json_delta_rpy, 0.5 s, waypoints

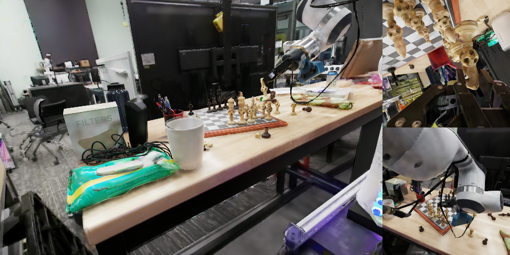R 412 -52 178, 26 82 -51, -77 50 41, 25. Camera -73 577 266, 82 -48 -32, -53 -85 -8

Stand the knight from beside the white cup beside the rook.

{"arm": {"position": {"x": 4.7, "y": 6.2, "z": -48.3}, "rotation": {"roll": -3.1, "pitch": -18.3, "yaw": 8.8}, "grip": 0.00}}
